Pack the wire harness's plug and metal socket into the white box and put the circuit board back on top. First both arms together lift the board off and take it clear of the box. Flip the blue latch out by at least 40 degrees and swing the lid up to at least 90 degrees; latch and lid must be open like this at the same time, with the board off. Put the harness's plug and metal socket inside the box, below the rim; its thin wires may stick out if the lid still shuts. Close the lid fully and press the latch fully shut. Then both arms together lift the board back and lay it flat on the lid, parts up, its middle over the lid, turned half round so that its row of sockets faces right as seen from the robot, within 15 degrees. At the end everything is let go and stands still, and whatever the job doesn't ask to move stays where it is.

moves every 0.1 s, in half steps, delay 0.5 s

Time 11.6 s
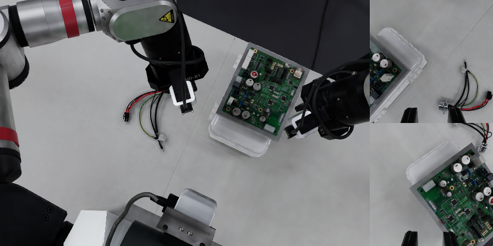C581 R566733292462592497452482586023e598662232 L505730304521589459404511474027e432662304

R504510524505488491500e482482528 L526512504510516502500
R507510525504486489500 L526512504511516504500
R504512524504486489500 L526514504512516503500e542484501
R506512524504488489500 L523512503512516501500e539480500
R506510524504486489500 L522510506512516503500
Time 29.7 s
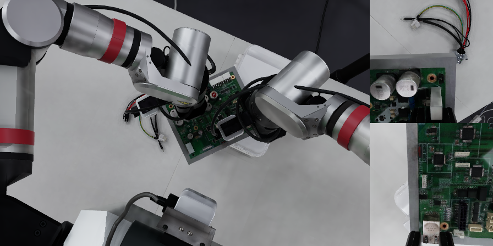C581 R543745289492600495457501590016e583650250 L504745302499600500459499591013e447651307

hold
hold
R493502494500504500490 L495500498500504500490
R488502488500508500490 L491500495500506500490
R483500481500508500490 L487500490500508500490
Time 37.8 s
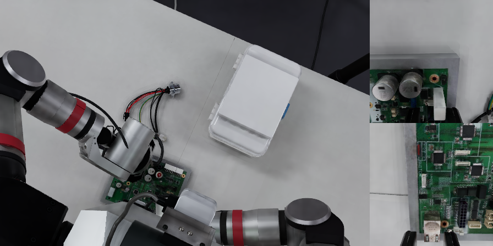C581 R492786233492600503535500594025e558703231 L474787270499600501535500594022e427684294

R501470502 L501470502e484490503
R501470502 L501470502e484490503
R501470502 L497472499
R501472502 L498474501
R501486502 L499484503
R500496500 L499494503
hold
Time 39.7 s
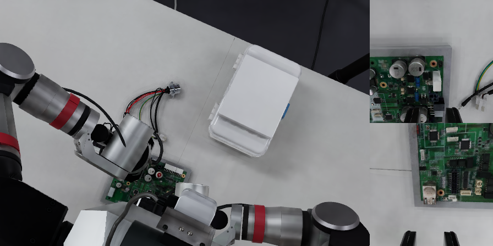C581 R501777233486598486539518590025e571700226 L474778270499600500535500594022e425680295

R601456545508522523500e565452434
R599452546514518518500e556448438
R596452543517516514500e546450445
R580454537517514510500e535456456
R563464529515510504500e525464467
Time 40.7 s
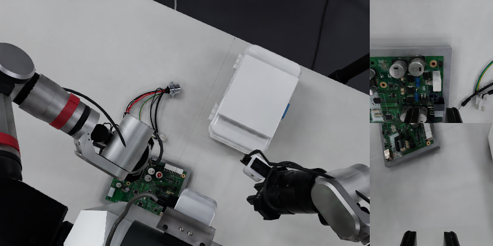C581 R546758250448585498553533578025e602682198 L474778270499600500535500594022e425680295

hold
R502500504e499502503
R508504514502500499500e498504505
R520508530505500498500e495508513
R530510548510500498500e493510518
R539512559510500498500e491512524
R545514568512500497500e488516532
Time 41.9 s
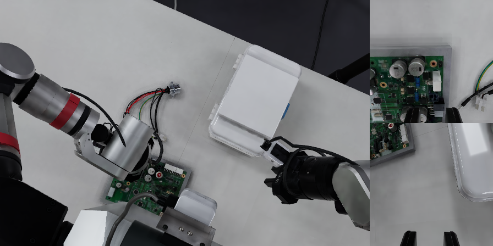C581 R555761263449586507553525581025e601683202 L474778270499600500535500594022e425680295

R541508567514500502500e474512549
R535508559512500503500e471510552
R528508553513498505500e468508551
R519508544511498506500e468506551
R510508537512498508500e467502549
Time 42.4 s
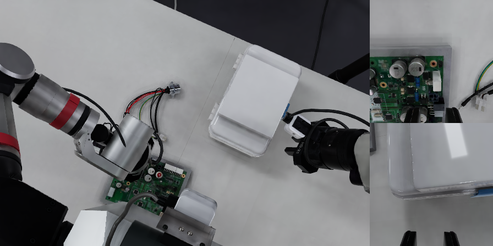C581 R569764282450585517551512585025e596687212 L474778270499600500535500594022e425680295

R500508530512498508500e468500547
R492510521508498508500e468498542
R486508517509498509500e468496542
R483508512509498509500e470496537
R483508505505498507500e474496531
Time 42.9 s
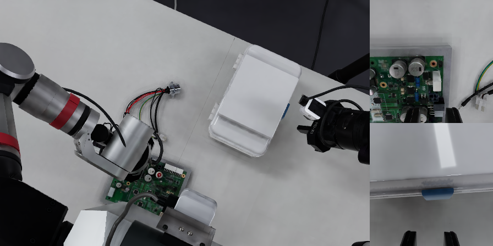C581 R575767294446580526548504588025e588689224 L474778270499600500535500594022e425680295

R478504505505498507500e477496523
R481502502505498507500e482496519
R485502500e484494518
R491502500501498502500e488494516
Re488492516
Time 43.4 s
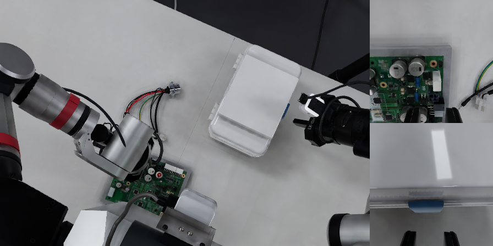C581 R572770297440574530545500589025e581688234 L474778270499600500535500594022e425680295

Re491494515
Re491496510
hold
hold
hold
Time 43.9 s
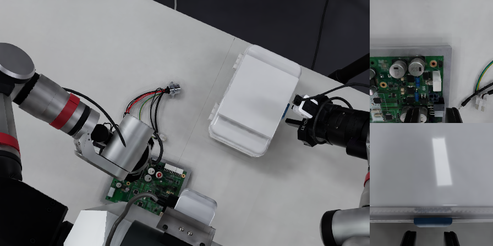C581 R568771298437571531544500590025e578688236 L474778270499600500535500594022e425680295

hold
hold
hold
R499504498e502502495
R499510494498500496500e512508482
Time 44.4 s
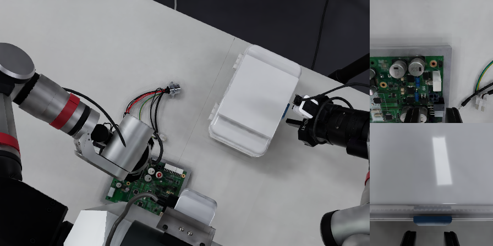C581 R568771297437571531544499590025e578688237 L474778270499600500535500594022e425680295

R497514493495502493500e524516461
R500510496498504490500e537520444
R507506497502502486500e533514446
R508500499503502488500e523512457
R505494502504502494500e513508470
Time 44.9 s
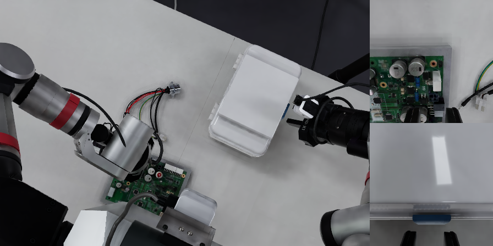C581 R569772297439573530544499590025e579688235 L474778270499600500535500594022e425680295

R503496501e507504486
hold
hold
hold
hold
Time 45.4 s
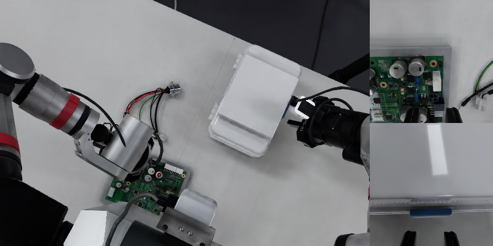C581 R571772297447578533547495588025e585692225 L474778270499600500535500594022e425680295

R498504501500502500524 L502496505500498500536
R496506502500502500524 L506492513500494500536
R492508501500500500513 L510488517500492500523
R490508502 L510486522501492502505
R489510505 L511486524501492502500
R487512506 L511488526501490502500
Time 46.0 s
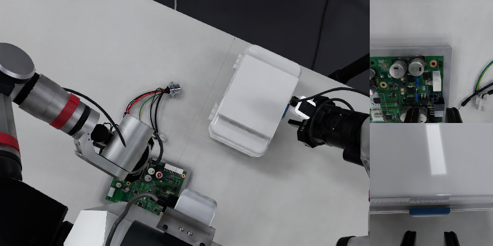C581 R571773297447578533547494588034e585692225 L474778271499600500534500594035e425680296

R485514506 L509490526501490502500
R487516506 L509490526500490500500
R487514506 L509492526500490500500
R487512506 L511492526501492502500
R491508504500500500474 L513492525501492502500
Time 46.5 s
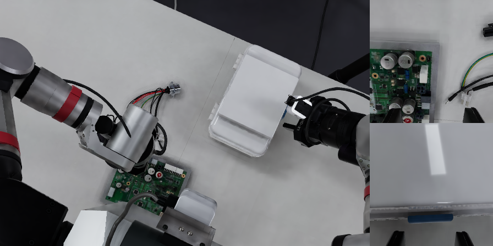C581 R569775298447578534548494588047e583693226 L477775275498600500527501596057e426678297

R495502504500500500474 L513494525500492500500
R499500503500500500486 L511496526500492500500
R498500501500498500486 L513496525500490500500
R498500501500498500486 L514496527501490502500
L513496525501492502500
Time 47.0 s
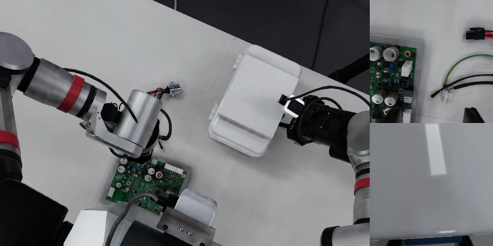C581 R566778299447578533547494588037e580693229 L479772282497600500518501598057e427676298

R502498499497500493490 L513498525500492500500
R505498498493500484490 L513500525500492500500
R508498494489498474490 L513500525500492500500
R510496493486498469490 L515500524501492502500
R509494491485496465490 L516500526501490502500
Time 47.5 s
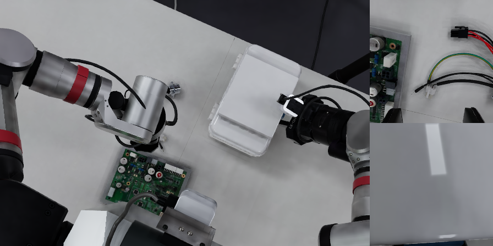C581 R566778299447578533547494588037e580693229 L482771288496600500510501600057e429675299

R510494493485496465490 L515500524500490500500
R510494493485496467490 L511502526500492500500
R512492493483498466490 L513502525501492502500
R508494494488498477490 L515502524501492502500
R503498497494496487490 L515504524500492500500
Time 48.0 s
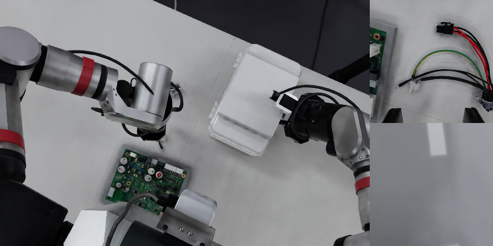C581 R568777298467591524547494588037e584691227 L485771295495600499501501600057e432675300

R503500497498498495516 L511504526500492500500e511512495
R502500499499498498516 L512504523500490500500
R501502497498500501512 L512506521499490503500
R501502497 L512506521499492503500
R500500500503500507500 L512504523500492500500
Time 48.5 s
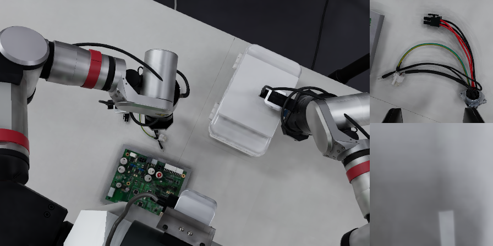C581 R570776297489598514545493589037e585687231 L488771301494600499493500600057e436675300

R498500501508500514500 L512506521500492500500
R502502499507502510500 L509504516
R500502500508502514500 L510504513500496500500
R497502503512502521500 L508504514501494502500
R502504499510502522500 L510504513501494502500
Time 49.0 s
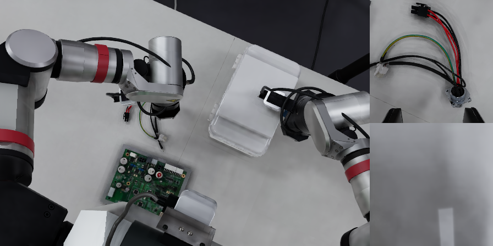C581 R570776297487598514544493590052e585687231 L491772308493600498485501599057e439677300

R502502499510502517500 L508504514500494500500
R502502499509504516500 L507504512
R502502499509504516500 L507504512500496500500
R503502501508502514500 L509504509
R500502500505502511500 L505502507
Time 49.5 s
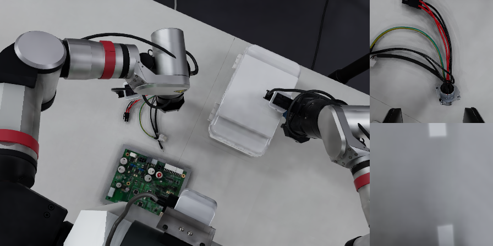C581 R569776298472593523545492589052e587689226 L493773312492600498479500598057e442678299

R500502500504502509500 L504502505500498500500
R500502500505502511500 L507502506
R499504498505502511500 L507502506500498500500
R499504498504502509500 L505502507500498500500
R499502498504502509500 L505502507500498500500
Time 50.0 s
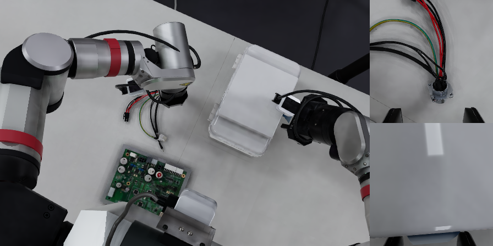C581 R569776298462587530547491588052e587691223 L494774314491600498476500597057e445679299

R502502499503502507500 L504502505
R501502497503502507500 L504502505500498500500
R499500498503500507500 L504502505
R499502498501500508500 L504502505
R500502500503502507500 L503502503500498500500
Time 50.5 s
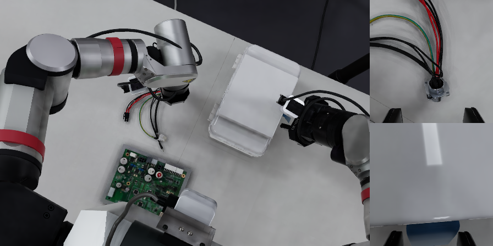C581 R569776298455582535548490587052e586693223 L495775316491600498474500596057e447679299

R499500503506502508500 L503502503
R500502500504502509500 L506502504
R500502500501502508500 L504502505500498500500
R501500502503502507500 L504502505
R499498503506502508500 L504502505
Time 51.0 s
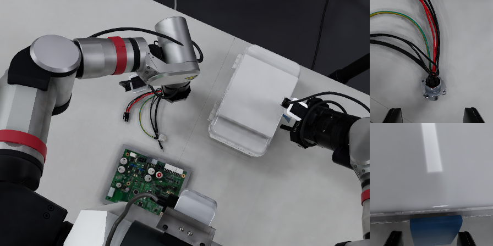C581 R568776298450578537549490587052e584694223 L495775318491600498472499596057e448679298

R500500500503502507500 L505502502
hold
hold
hold
hold
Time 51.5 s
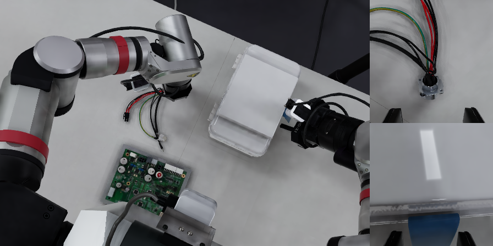C581 R568777298445573540550490586052e582695225 L496775319491600498471499596057e449680298

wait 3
R499500503500498500493 L500508500
R499500503500498500493 L499516498
L498524496
R498500501 L496528495
R499500503500500500477 L496530495
R500502500500500500477 L497530497
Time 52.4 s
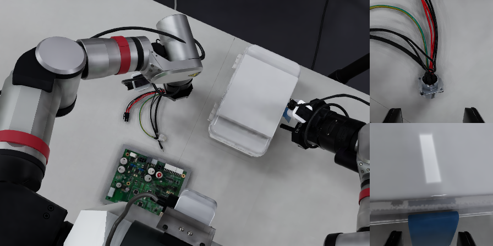C581 R568777298444572540550491586049e581695226 L496776319491600498471499596057e450680297

R500500500500500500486 L497528497
R500500500500500500486 L497528497
R502498499496500491486 L497528497
R505498498493500484490 L497528497
R507496495489498474490 L497520497
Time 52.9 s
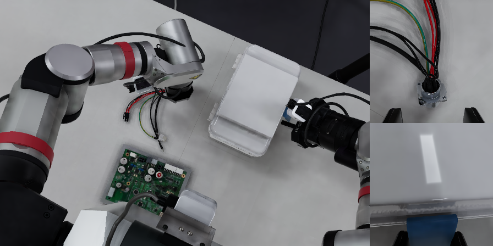C581 R568777299443572541550491586037e581694226 L497782319491600498471500596057e453684295

R510494493485498467490 L497512497
R508490492485496465490 L497506499500500500460
R508490492485496465490 L499504498500500500460
R506490493485496465490 L499502498501500502460
R507490495485496465490 L497502499501500502465
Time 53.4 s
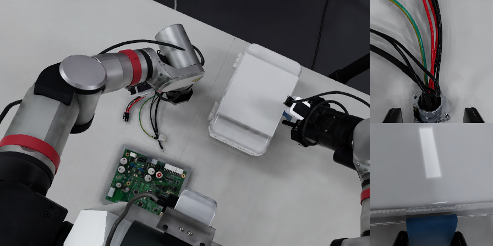C581 R569776299452580537550491586037e585693224 L496789319491600498471499596057e457687292

R505488496484496463490 L497502497500500500465
R505488496482496464490 L497502499500500500465
R503488497483498466490 L497500499
R500488496483498466490
R500488496483498466490 L497488499
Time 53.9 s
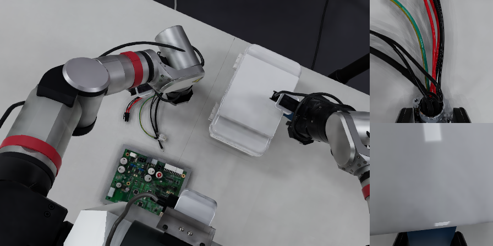C581 R572773297480595524547488588037e589687225 L497789319491600498471499596036e458687291

R500488496483498466490 L497478499
R498492496490498478490 L499472503
R499496498495498489490 L502470504
R501500497496500495516 L500472504
R499500498497500497516 L498474505
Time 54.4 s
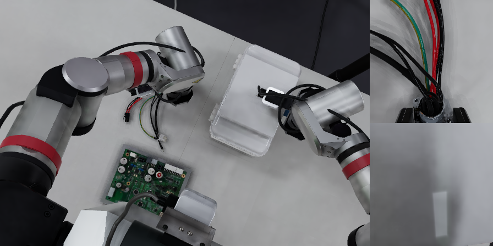C581 R573770297512599508542488590037e585683234 L496788318491600498471499596036e457687292

R499500498499500498512e503486507 L494478507
Re505484507 L492480508
R504500500504498509500 L492482508
R497502499509500520500 L492482508
R501504497512502527500 L492480508
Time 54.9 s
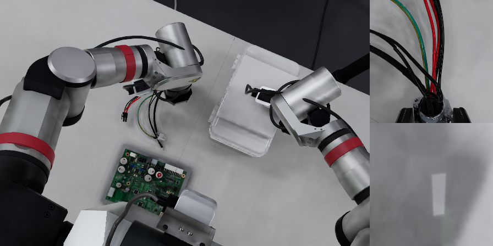C581 R573769296522597503540488591050e581682239 L495782318491600498471499596036e452684295

R497504497515500533500 L492480508
R498504496515502535500 L494482507
R497504497515502535500 L493482505
R497502497515502535500 L492482506
R497502497515504533500 L492482508
